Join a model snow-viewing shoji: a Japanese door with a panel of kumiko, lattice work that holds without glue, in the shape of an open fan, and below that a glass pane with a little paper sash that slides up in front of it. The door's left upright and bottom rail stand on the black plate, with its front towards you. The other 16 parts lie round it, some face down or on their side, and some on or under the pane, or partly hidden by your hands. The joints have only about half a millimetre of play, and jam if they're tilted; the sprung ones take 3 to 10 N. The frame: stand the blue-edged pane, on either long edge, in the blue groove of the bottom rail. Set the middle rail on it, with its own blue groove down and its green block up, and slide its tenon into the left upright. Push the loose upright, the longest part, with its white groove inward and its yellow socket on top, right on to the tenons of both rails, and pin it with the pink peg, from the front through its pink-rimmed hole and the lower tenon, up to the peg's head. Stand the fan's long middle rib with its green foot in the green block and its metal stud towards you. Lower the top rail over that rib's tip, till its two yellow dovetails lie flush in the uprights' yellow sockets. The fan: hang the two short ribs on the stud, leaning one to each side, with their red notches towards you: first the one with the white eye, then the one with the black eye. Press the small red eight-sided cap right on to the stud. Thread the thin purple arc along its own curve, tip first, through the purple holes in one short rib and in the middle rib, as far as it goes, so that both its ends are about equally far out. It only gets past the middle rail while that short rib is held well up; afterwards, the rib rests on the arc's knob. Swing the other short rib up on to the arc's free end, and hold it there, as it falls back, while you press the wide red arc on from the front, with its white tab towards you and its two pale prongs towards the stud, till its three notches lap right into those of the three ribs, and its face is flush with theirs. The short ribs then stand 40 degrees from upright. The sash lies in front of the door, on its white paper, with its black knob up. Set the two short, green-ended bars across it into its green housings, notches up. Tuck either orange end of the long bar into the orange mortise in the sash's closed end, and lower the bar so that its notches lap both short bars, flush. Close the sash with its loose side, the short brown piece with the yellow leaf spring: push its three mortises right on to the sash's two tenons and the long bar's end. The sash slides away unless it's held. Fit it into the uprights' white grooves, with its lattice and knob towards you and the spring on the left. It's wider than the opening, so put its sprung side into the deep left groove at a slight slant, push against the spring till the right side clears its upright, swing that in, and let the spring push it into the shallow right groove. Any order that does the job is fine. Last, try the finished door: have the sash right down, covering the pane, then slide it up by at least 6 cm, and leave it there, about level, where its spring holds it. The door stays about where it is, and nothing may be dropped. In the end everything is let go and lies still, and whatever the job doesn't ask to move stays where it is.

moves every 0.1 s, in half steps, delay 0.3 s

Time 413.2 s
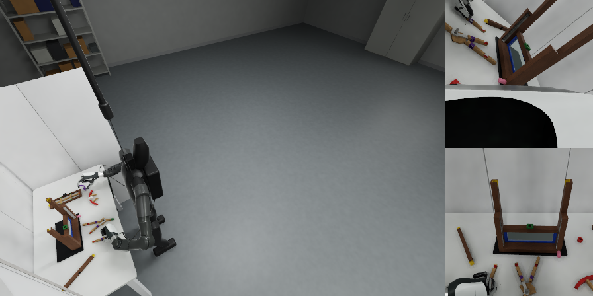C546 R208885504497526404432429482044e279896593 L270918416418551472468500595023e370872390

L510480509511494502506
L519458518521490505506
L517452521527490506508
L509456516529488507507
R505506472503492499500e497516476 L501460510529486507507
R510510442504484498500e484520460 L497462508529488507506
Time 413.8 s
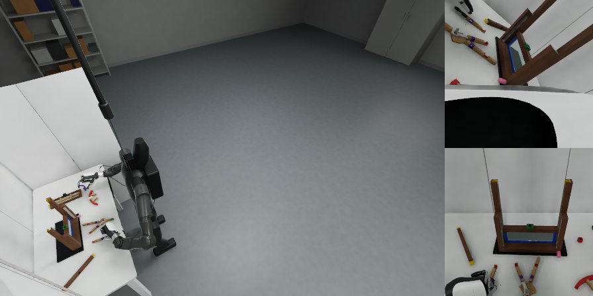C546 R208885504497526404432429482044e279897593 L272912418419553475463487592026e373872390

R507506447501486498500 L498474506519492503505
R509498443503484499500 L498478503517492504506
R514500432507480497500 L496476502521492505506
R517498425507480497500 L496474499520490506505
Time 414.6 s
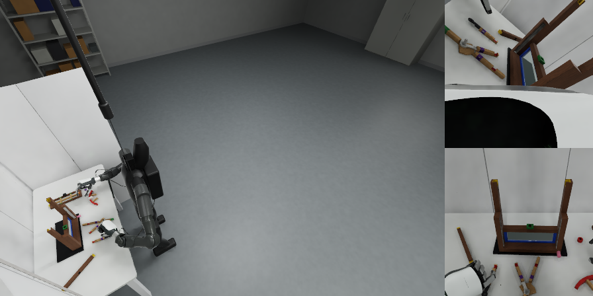C546 R213888485518534408434435463044e270900583 L271901419420556480452458577032e378874393

R535486430511476502500 L495478497525490505506
R531486439511478502500 L498484499522492503505
R536486440511478505496e469500450 L498484496522492503505
R540488438514476505500e470500444 L497480491525490505505
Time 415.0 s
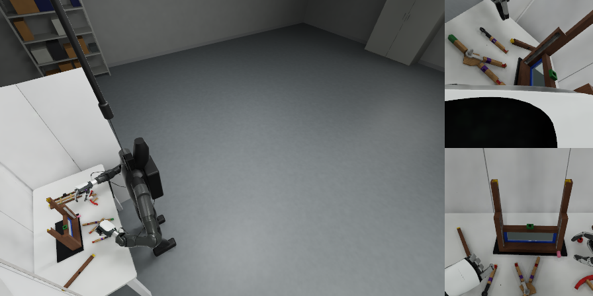C546 R219886473532540414440438449044e264900574 L270895417419556483448445565035e380876395

R535486449509480504500 L497482491519490503505
R536486450512480508500 L498480489521490505506
R542492444518476510500 L499478487528488505506e509524523
R535492456512480508500e479496452 L498484489521490505505e507524522
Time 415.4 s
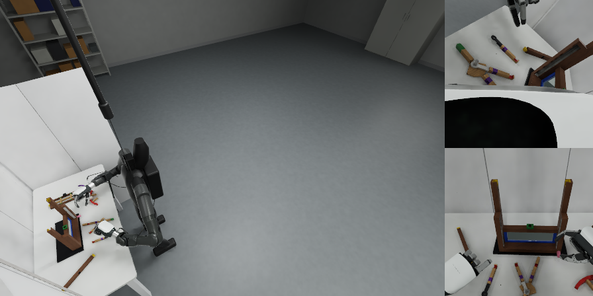C546 R226885462543547423449443436044e258899566 L270892415419558487445435553036e381878397

R534492457512480511500e483498447 L501488491522492503505
R540502452517478511500 L501486488529490503505
R545504444520476516500 L502482479533488505506
R545506444521474519500 L503484478533486505506
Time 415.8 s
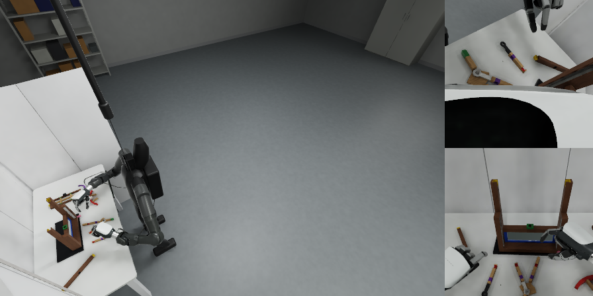C546 R233885454550557435462448424044e251897558 L270888412419558491444427538039e383881400

R541512446521476519495 L505486475533486505506e510528531
R536516447522478522495e479480431 L506486477533486505506e509530533
R533520447520478523500e485482429 L507492478535486505505
R533522447518478524500 L509494480534488504500
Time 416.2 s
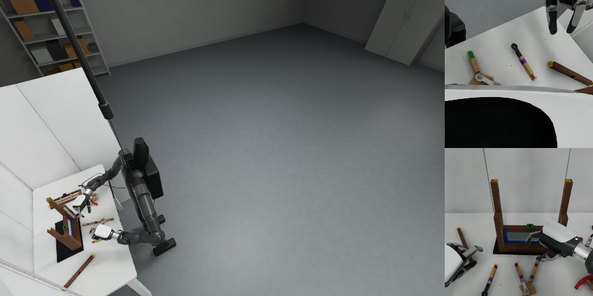C546 R241888444553571453480457412044e246894547 L270885407418557496443419515042e384884403

R526528447518480527495 L510496475534486504500
R523532448518480527495 L511494473533486505500
R520534446517480528500 L512498475534486504500
R518536445517480528500 L513500473534488504500e506528538
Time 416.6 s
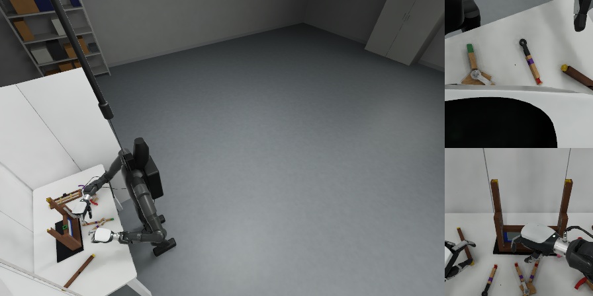C546 R246893435545584470499467406039e243890535 L272883403417555504445417491043e386887407

R518538445517480528500 L515502474534488504500e506530541
R519538443514480529500 L515504478535488505500
R520538446514480526500 L516506484533490505500
R520536453513482521500 L514506486527492503500
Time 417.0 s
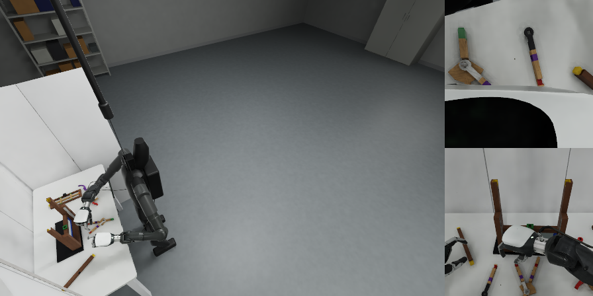C546 R250901425531594486516480403037e241884524 L274882396415551509449421467043e387890412

R516530462510486517500 L513506485522492500500
R508516477508492510500 L507504490513494499500e498518525
R508514484506494506500e494474477 L504502493509496501500e497518527
R508514484506494506500e492472480 L504502498509496504500
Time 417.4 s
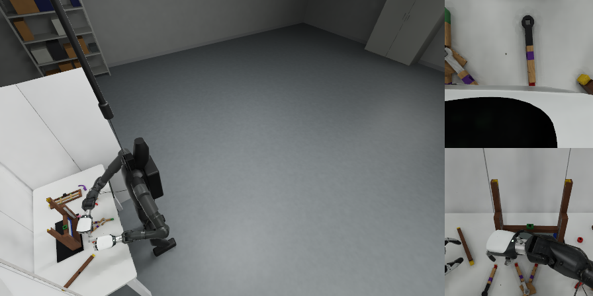C546 R253908416518598497529491405037e242879514 L277883394413547515452428450043e389893417

R507516486506494506500 L503504499509498501500
R506512487504496505500 L503504499507498500500
R508510488502496504500 L502502497504498501500
R508512491502496504500 L503502495506496502500e495514518
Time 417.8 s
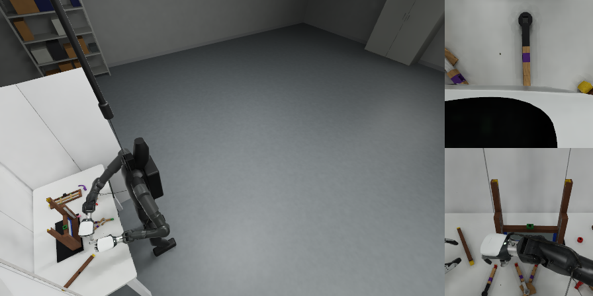C546 R255911414515599501533496406037e242876509 L278883393413546516453430445043e389895420

R507512490504496505500e496480485 L503502495506496502500e495514521
R507510490504496505500e494476484 L502502497506498502500
R501504491502496504500
R499500494
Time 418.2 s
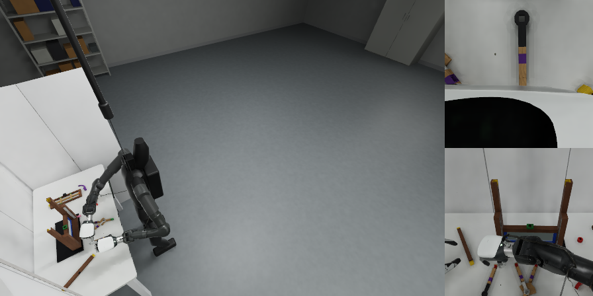C546 R257914412513599503535498406037e243875507 L278883392412545516455432442043e389896421

Le495508511
Le495508511
hold
hold
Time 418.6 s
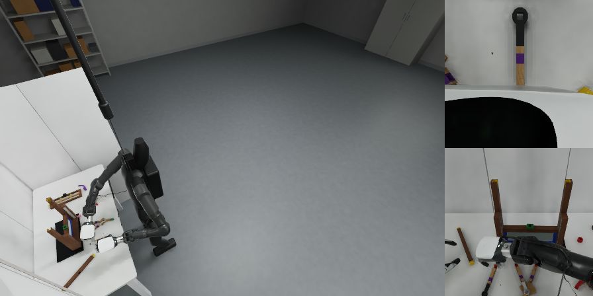C546 R257915411512599504536500407037e242872505 L278883392412545517455433442043e388897422

hold
hold
hold
R502516501
R502528501
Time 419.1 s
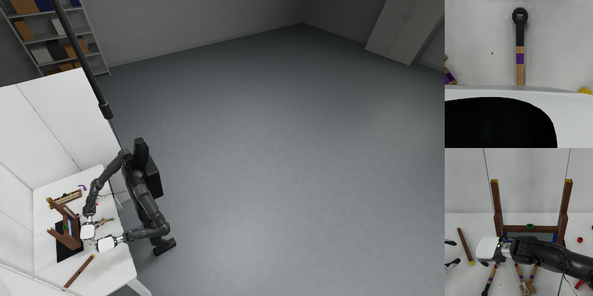C546 R257914411512599504537500407037e242872505 L278883392412544517455433441043e388897423

R501532503
R499532504
R499522504
R499518502
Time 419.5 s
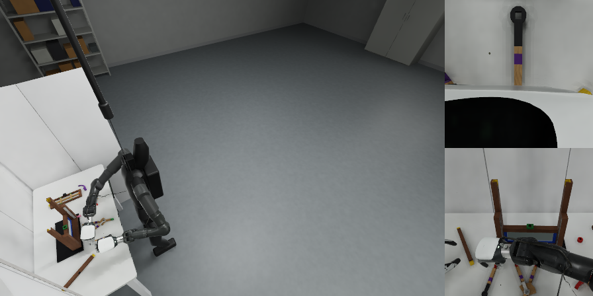C546 R257917411512599504537499407037e243873505 L278883392412544517455433441043e388897423

R499518502e496494499
R501518503e496494499
R496518502502502501486
R489514498502502501486
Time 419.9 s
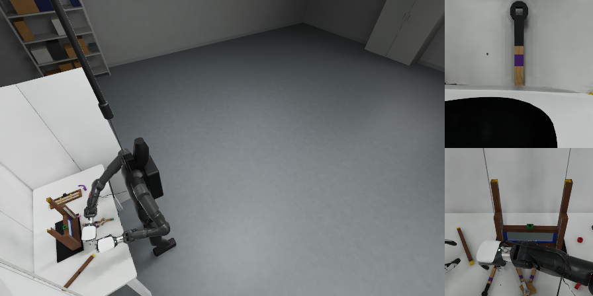C546 R258921411513599504537499407037e244874505 L278883392412544517455433441043e388897423

R491512499502502501495
R497506501
hold
hold
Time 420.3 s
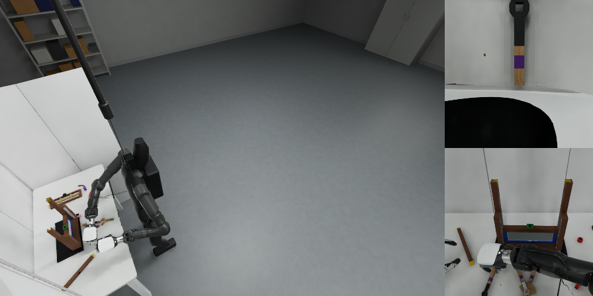C546 R257924411512599505537500407023e244874505 L278883392412544517455433441043e388897423

hold
R500502500499500502478
R500502500499500502478
R498500499500500500492
R498500499500500500493
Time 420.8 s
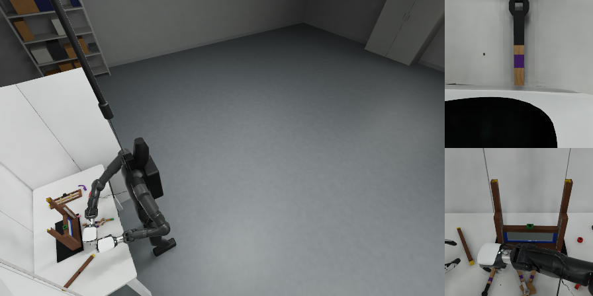C546 R257924411512599505537500407011e244874504 L278883392412544517455433441043e388897423

R500500500500500500493
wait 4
R498484499
R497468501
R494436508499504497493
R488408514497506493493
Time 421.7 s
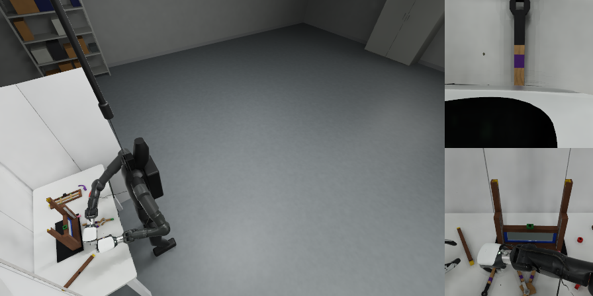C546 R257924411512599505537501407011e243873505 L278883392412544517455433441043e388897423

R476422532494512491493
R466446550495518489493
R462470564497520486493
R460484567498520489493
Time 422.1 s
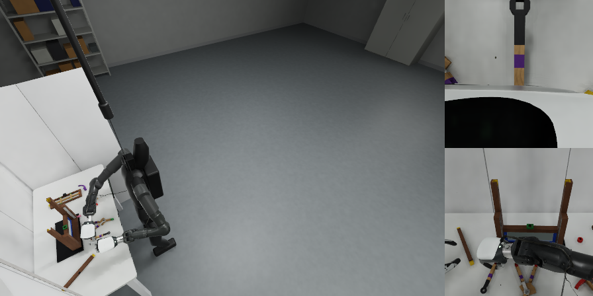C546 R256910414515599503533498406011e239871509 L278883392412544517455433441043e388897423

R456486565497522493493
R456488565496522495493
R456492565495522497493
R452496567497522498493
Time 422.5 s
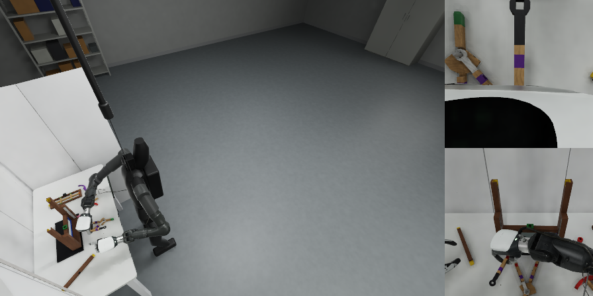C546 R248906425522598499519495402011e234872520 L278883392412544517455433441043e388897423

R454500565498522499493
R455502566499524502493e512538561
R457504567499524502493e523546559
R463508569498524499493
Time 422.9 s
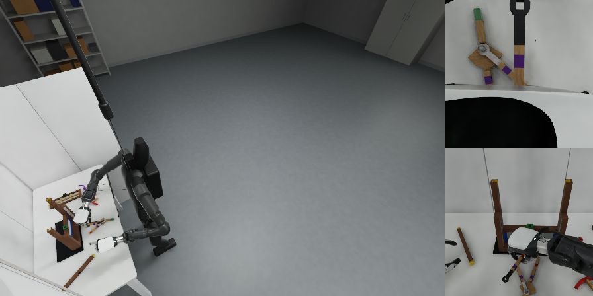C546 R240904437523597493505492400011e232875533 L278883392412544517455433441043e388897423

R462510571501526503493
R462512571502526504493e530540552
R471512560501522503493e537546542
R480520561502526501493
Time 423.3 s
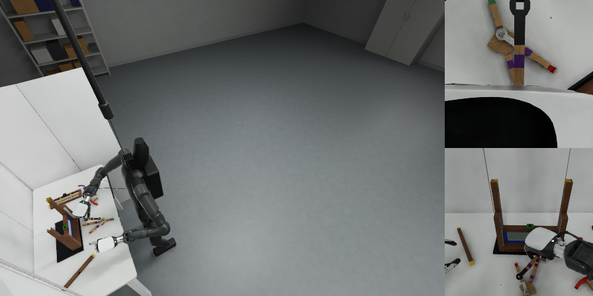C546 R231905449518598489488491401011e235882543 L278883392412544517455433441043e388897423

R482526565505530503493
R488520550503522502493e541540521
R511532534507522500493e560556497
R528542523508526498493
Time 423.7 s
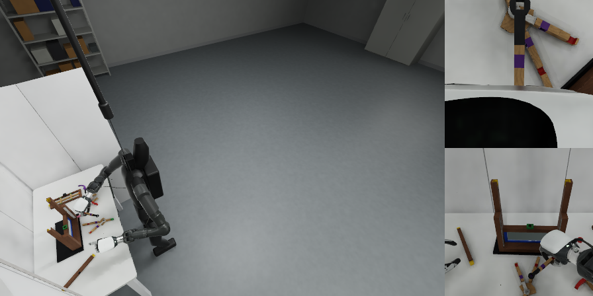C546 R225907461511599488470492405011e241889549 L278883392412544517455433441043e388897423

R535538512506518494493
R536526497504506493493e553540475
R531516490e555538469
R532514485502502494493
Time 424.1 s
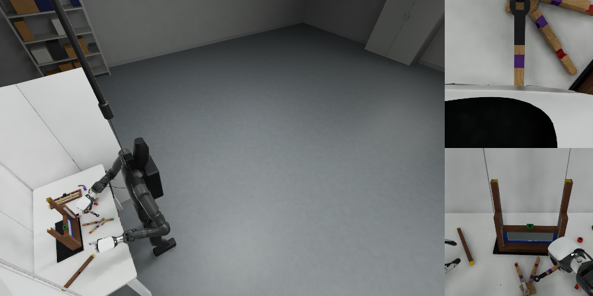C546 R227913467508599492456496410011e250897548 L278883392412544517455433441043e388897423

R524512490502502494493
R517508490e541522475
R514508493503502499493e550526473
R519510493
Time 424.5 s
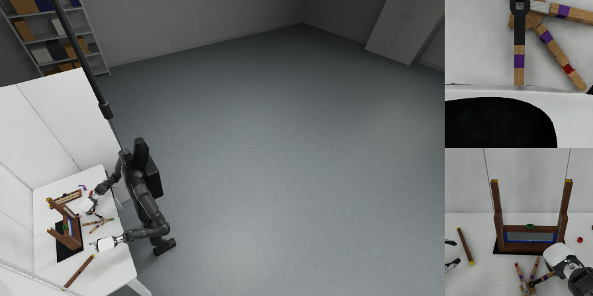C546 R231915465510599493455498411011e258902544 L278883392412544517455433441044e388897423

R516510494
R513508495502502497493e539516478
R509506497e541516479
R508504498
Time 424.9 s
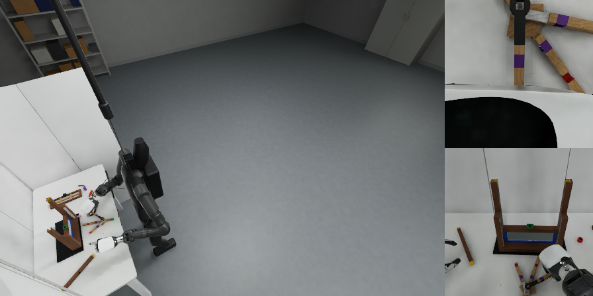C546 R234916463510599493454499411011e264905540 L278883392412544517455433441044e388897423

R501502503
R498502503
hold
hold
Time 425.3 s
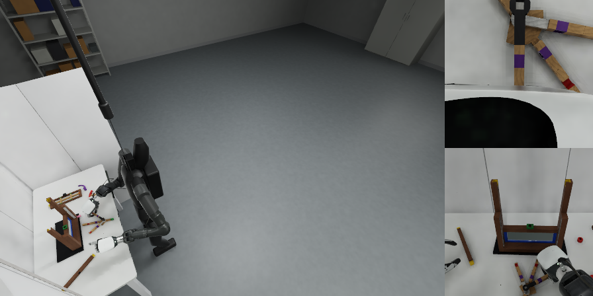C546 R235917462511599494454500411011e268907537 L278883392412544517455433441044e388897423

R498506503
R495510504499498497493
R496514502
R496514502e517508504
R499512502e520508499
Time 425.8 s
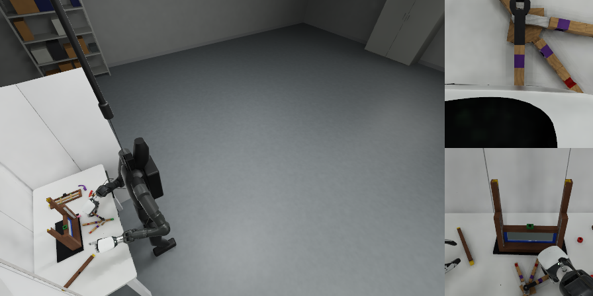C546 R235918462512599494454500411011e268907537 L278883392412544517455433441044e388897423

R500506500
hold
hold
hold
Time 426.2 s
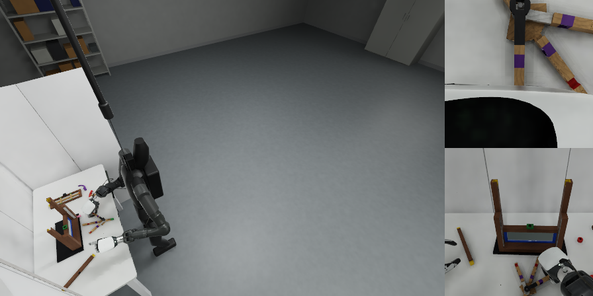C546 R235920463513599495455501411011e270908538 L278883392412544517455433441044e388897423

hold
R498498499501500503493
hold
R500498500502500504493
R499498502504500505493
R503498499
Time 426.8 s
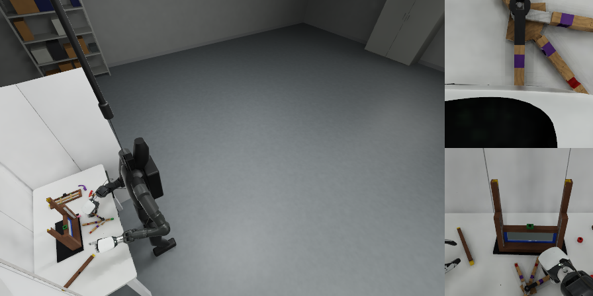C546 R234919463512599494454500411011e270908538 L278883392412544517455433441044e388897423

R506500499
R502500497e516506494
R501502496e516504494
R500506500
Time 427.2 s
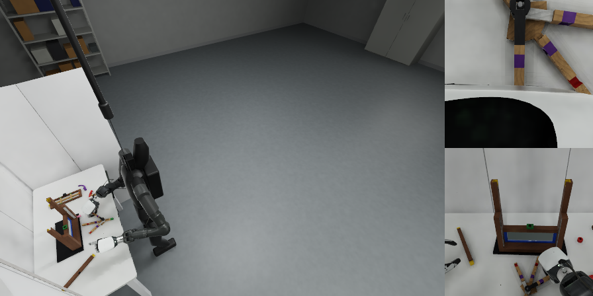C546 R234920463510599496454501411011e271908537 L278883392412544517455433441044e388897423

R499510502
R498512503
R498516503
R499518502e518508505
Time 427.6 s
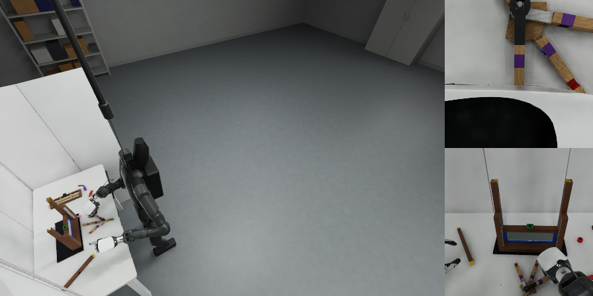C546 R234920462510599496455501411011e273909537 L278883392412544517455433441044e388897423

R501518503e521508505
R501516503
R501510503
R501506503
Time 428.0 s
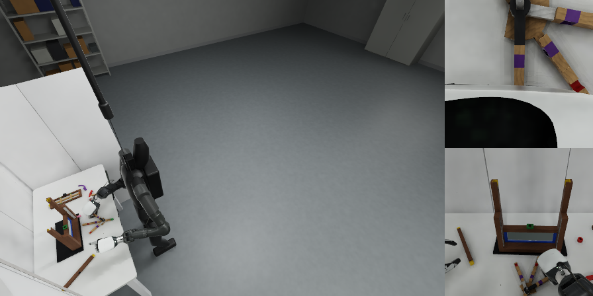C546 R234923463509599496454501411011e274909537 L278883392412544517455433441044e388897423

R499504504
R501504503
R501504503
R501504503
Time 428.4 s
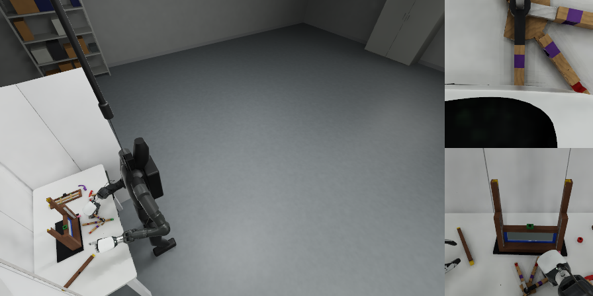C546 R234924462509599495454500411011e276910538 L278883392412544517455433441044e388897423

R499504502
R499504502
hold
hold
hold
hold
R502500501
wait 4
R502500501500500500514
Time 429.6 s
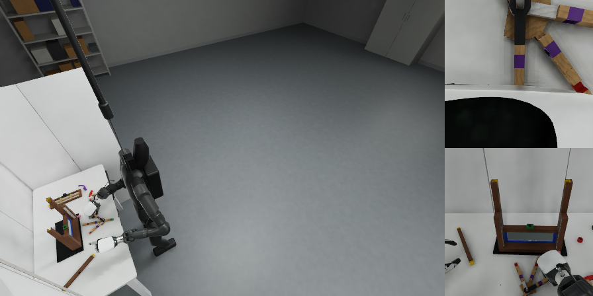C546 R234924463509599496454500411011e276910537 L278883392412544517455433441044e388897423

R500500500500500500505
hold
hold
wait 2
R501498498500500500516
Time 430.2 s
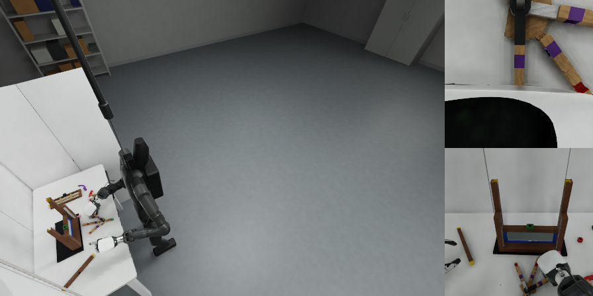C546 R234924463509599496454501411012e276910537 L278883392412544517455433441044e388897423

R503496499500500500516
R501494498500500500509
R500496500500500500505
R499484497
R498472496
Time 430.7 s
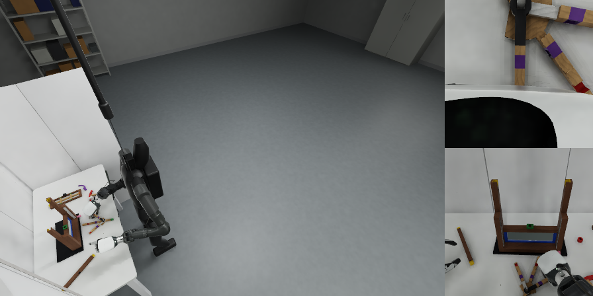C546 R235924463509599496454501411020e276910537 L278883392412544517455433441044e388897423

R493452496
R493434493494498501500
R492448490493498503500e492492476
R495472489493500503500
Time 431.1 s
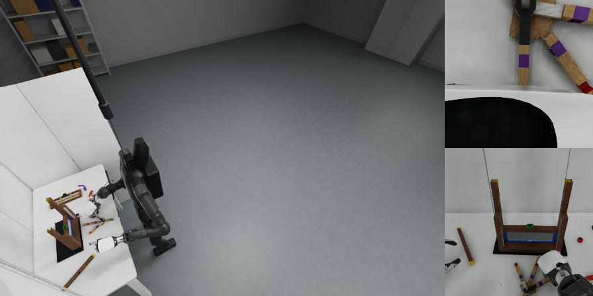C546 R235922464511599499454504412021e275909536 L278883392412544517455433441044e388897423

R499490494
R501492496
R498492496
R498492496
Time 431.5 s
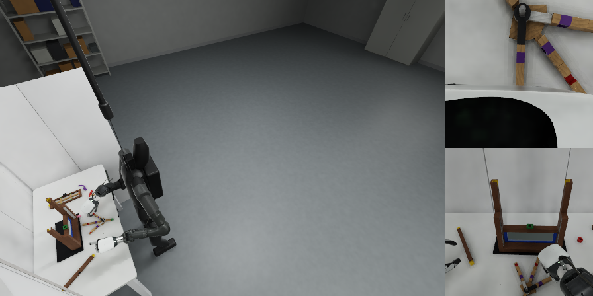C546 R234916463510599497454502411021e273908533 L278883392412544517455433441044e388897423

R498494499
R498496499
hold
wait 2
R503512499503502507506
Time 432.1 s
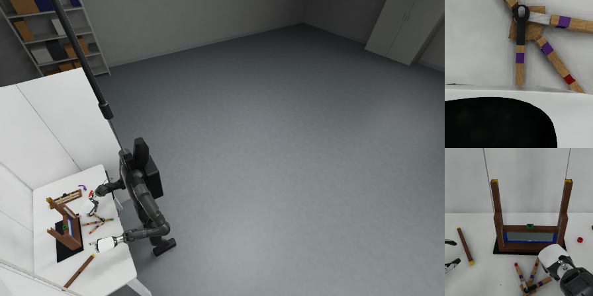C546 R234915463510599496454501411021e274909533 L278883392412544517455433441044e388897423

R504526501505504513506
R516526498506500506505
R516530501505500503506
R508526503506502506506
R511526502505502503500e536510500
R509522501e533508498
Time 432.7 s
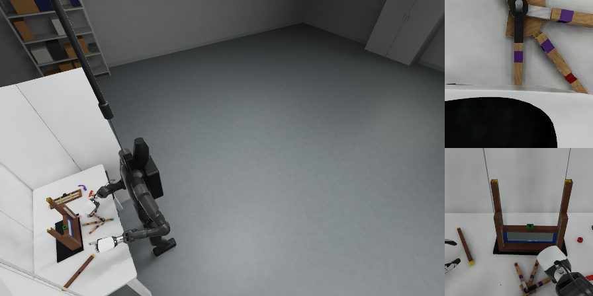C546 R233917463501600498452499412024e277910533 L278883392412544517455433441044e388897423

R507520500
R502518504
R499518504500500500493
R497518505500500500493
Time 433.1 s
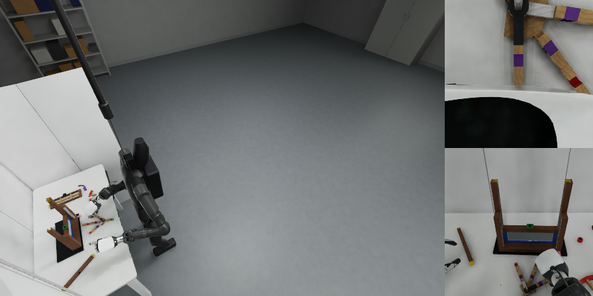C546 R234921463499600500451499413025e281911533 L278883392412544517455433441044e388897423

R496516507
R496512507
R499506504
R501506503
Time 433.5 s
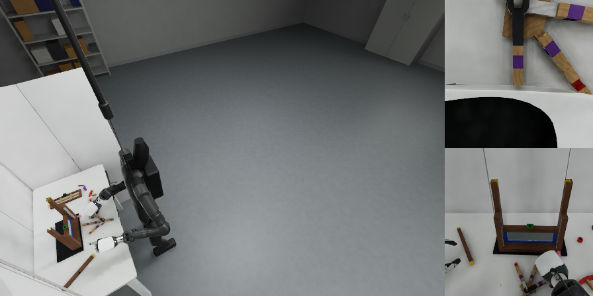C546 R234923463499600500451499413025e282911534 L278883392412544517455433441044e388897423

R501506503
R501504503501500498478
R501504503501500498478
R502502501500500500493
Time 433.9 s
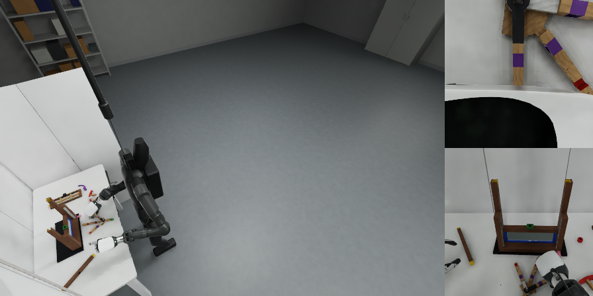C546 R234923463499600500451499413025e282911535 L278883392412544517455433441044e388897423

R502502501500500500493
R502502501500500500493
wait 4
R498500499
R497500498500496500493
R496498495502494501493
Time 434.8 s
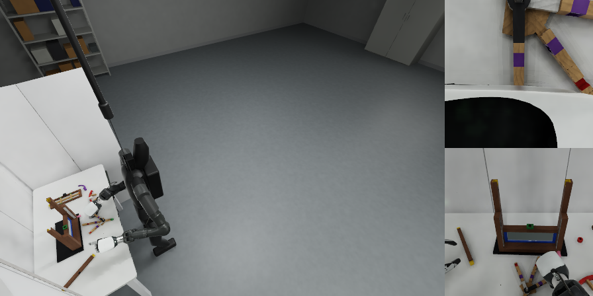C546 R234924463499600499451499413011e282911535 L278883392412544517455433441044e388897423

R494498494501494503493
R496498495
hold
hold
hold
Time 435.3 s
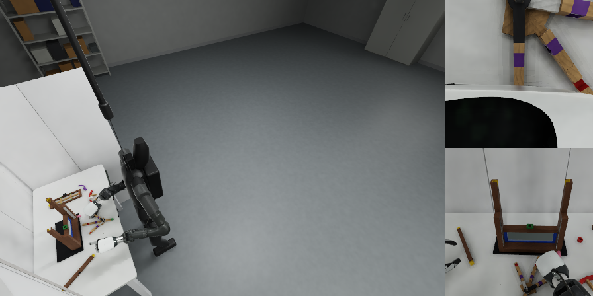C546 R233924463498600499453499412011e281911536 L278883392412544517455433441044e388897423

R498500499500498500514
R498500499500498500505
hold
hold
hold
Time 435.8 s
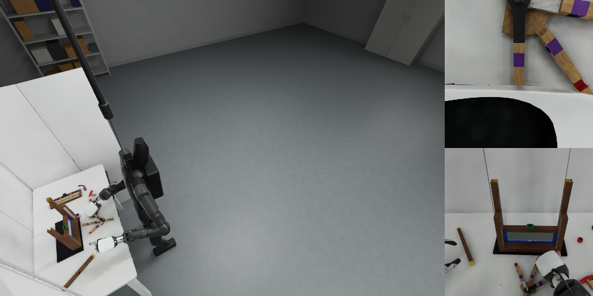C546 R233924463498600499454499411012e281911536 L278883392412544517455433441044e388897423

hold
R503498502500502500516
R505498503500504500516
R504496501498502499509
R504496498
